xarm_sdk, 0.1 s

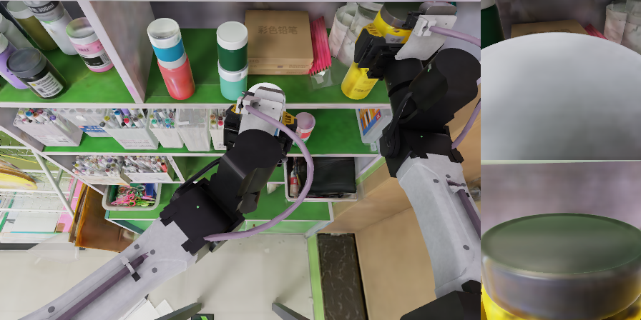R 557 -293 697, 100 0 5, 0 -100 0, 70. L 414 -62 636, 94 -24 -23, -24 -97 1, 63. Camera 134 -22 1044, 42 0 -91, 1 -100 0
right.set_servo_cartesian([556.7, -293.3, 697.3, -1.6, -87.3, -178.6])
right.set_gripper_position(637)
left.set_servo_cartesian([414.0, -61.6, 636.1, 177.4, -76.5, -11.6])
left.set_gripper_position(569)

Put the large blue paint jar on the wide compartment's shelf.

right.set_gripper_position(266)
left.set_servo_cartesian([453.3, -85.8, 625.1, 179.4, -75.0, -14.9])
left.set_gripper_position(199)
